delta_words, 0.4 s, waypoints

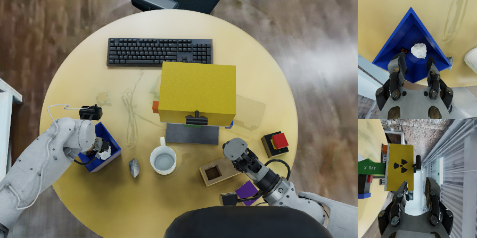R 127 707 175, -73 -9 67, -1 -99 -14, 45. L -281 958 230, 0 100 9, 100 0 -7, 50. Camera 1030, 0 94 33, 100 0 0

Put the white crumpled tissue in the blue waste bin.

R right 0 tipaway 0 open 1 L left 12 up 82 near 12 tipaway 1 open 1
